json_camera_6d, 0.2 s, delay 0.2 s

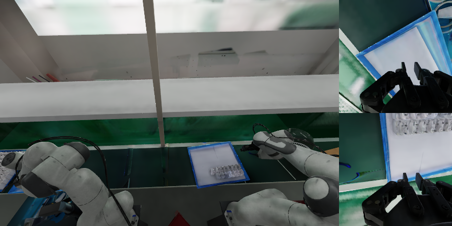R 585 293 1036, -31 48 82, -95 -13 -29, 24. L -855 412 960, -9 52 85, -46 74 -50, 24. Camera 1142, -1 -69 -72
{"right": {"position": [0.585, 0.293, 1.036], "rotation": [0.034, 0.866, -0.498, -0.949, -0.129, -0.289], "gripper": 0.024}, "left": {"position": [-0.855, 0.412, 0.960], "rotation": [0.885, 0.432, -0.174, -0.458, 0.738, -0.495], "gripper": 0.024}}

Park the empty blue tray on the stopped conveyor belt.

{"right": {"position": [0.598, 0.303, 1.061], "rotation": [0.047, 0.859, -0.510, -0.937, -0.140, -0.321], "gripper": 0.025}, "left": {"position": [-0.907, 0.448, 0.959], "rotation": [0.933, 0.337, -0.123, -0.355, 0.814, -0.460], "gripper": 0.025}}
